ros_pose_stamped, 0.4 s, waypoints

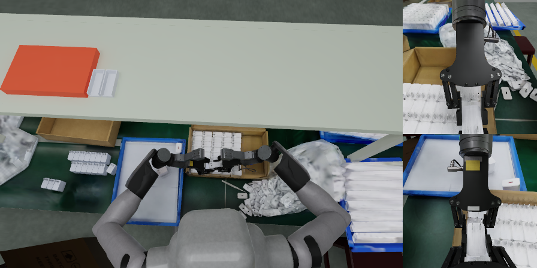R 358 -51 154, 7 76 -64, 100 -9 0, 28. L 359 -25 123, -7 -82 -57, -100 9 0, 30. Camera 79 30 1228, 38 -2 -93, -9 -100 -1
right_pose: {position: {x: 0.3584, y: -0.0510, z: 0.1541}, orientation: {x: -0.668, y: -0.613, z: -0.311, w: 0.284}}
right_gripper: {position: 0.0282}
left_pose: {position: {x: 0.3591, y: -0.0252, z: 0.1234}, orientation: {x: 0.600, y: -0.653, z: 0.312, w: 0.341}}
left_gripper: {position: 0.0299}

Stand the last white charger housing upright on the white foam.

right_pose: {position: {x: 0.3582, y: -0.0510, z: 0.1540}, orientation: {x: -0.668, y: -0.613, z: -0.311, w: 0.284}}
right_gripper: {position: 0.0474}
left_pose: {position: {x: 0.3596, y: -0.0255, z: 0.1231}, orientation: {x: 0.600, y: -0.653, z: 0.313, w: 0.340}}
left_gripper: {position: 0.0000}
